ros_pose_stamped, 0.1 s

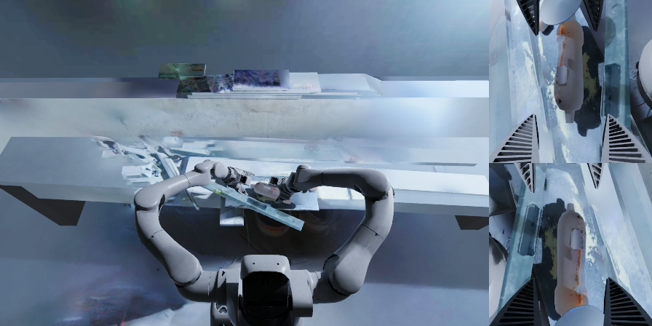R 532 -119 152, 35 11 -93, 90 -33 30, 101. L 580 44 144, 24 -46 -86, -86 31 -41, 101. Camera -145 35 1451, 55 2 -83, 1 -100 -2
right_pose: {position: {x: 0.5318, y: -0.1192, z: 0.1524}, orientation: {x: 0.794, y: 0.577, z: 0.179, w: 0.061}}
right_gripper: {position: 0.1008}
left_pose: {position: {x: 0.5799, y: 0.0441, z: 0.1445}, orientation: {x: 0.522, y: -0.810, z: 0.268, w: 0.027}}
left_gripper: {position: 0.1010}

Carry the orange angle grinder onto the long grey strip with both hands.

right_pose: {position: {x: 0.5324, y: -0.1170, z: 0.1501}, orientation: {x: 0.791, y: 0.580, z: 0.186, w: 0.057}}
right_gripper: {position: 0.1026}
left_pose: {position: {x: 0.5786, y: 0.0364, z: 0.1428}, orientation: {x: 0.524, y: -0.807, z: 0.271, w: 0.027}}
left_gripper: {position: 0.1024}
